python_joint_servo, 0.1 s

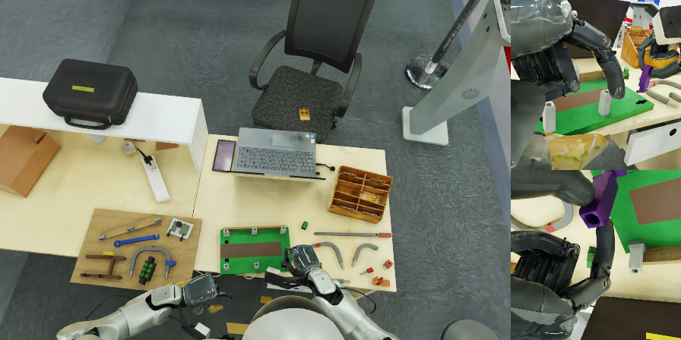R joints -23 -17 49 -96 50 11 30, 350 -68 95, 18 33 -92, 92 27 28, 15, tips 29 114 122, 18 137 133, 2 107 74, -19 110 78, -39 109 74. L joints -24 47 -67 -99 -33 22 -28, 194 133 133, -12 -64 -76, -66 62 -43, 35, tips 55 -109 117, 59 -151 129, 28 -105 68, 7 -114 72, -12 -119 68. Camera 74 43 1320, 46 1 -89, 5 -100 1
right.servo_j([-0.397, -0.301, 0.854, -1.682, 0.867, 0.194, 0.527])
right.gripper.move(0.015)
right.move_thumb(0.029, 0.114, 0.122)
right.move_index(0.018, 0.137, 0.133)
right.move_middle(0.002, 0.107, 0.074)
right.move_ring(-0.019, 0.110, 0.078)
right.move_little(-0.039, 0.109, 0.074)
left.servo_j([-0.413, 0.822, -1.162, -1.731, -0.572, 0.378, -0.488])
left.gripper.move(0.035)
left.move_thumb(0.055, -0.109, 0.117)
left.move_index(0.059, -0.151, 0.129)
left.move_middle(0.028, -0.105, 0.068)
left.move_ring(0.007, -0.114, 0.072)
left.move_little(-0.012, -0.119, 0.068)

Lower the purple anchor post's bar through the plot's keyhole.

right.servo_j([-0.352, -0.266, 0.816, -1.653, 0.930, 0.189, 0.501])
right.gripper.move(0.000)
right.move_thumb(0.029, 0.114, 0.123)
left.gripper.move(0.040)
left.move_thumb(0.055, -0.110, 0.116)
